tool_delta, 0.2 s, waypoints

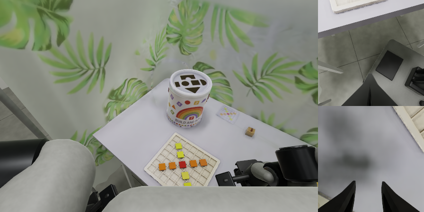R 270 545 161, 0 100 0, -12 0 99, 34. L -130 594 119, 60 71 37, 53 0 -85, 0. Base. Camera 619, 0 72 69, 100 0 0

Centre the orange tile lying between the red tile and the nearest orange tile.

R499497501501499501501 L500500500500500500500 B500500499
